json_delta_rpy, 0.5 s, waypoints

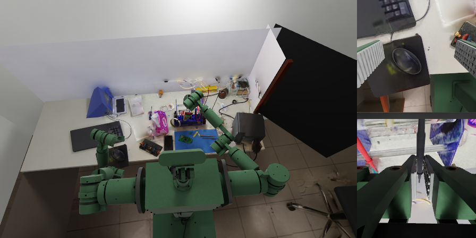R 671 -81 218, 46 16 -87, 0 98 18, 8. L 398 432 198, 31 -1 -95, -2 -100 1, 85. Camera -158 12 1395, 50 -1 -86, -6 -100 -2

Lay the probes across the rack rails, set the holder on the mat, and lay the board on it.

{"right": {"position": {"x": 0.5, "y": 2.9, "z": -26.0}, "grip": 0.04}}
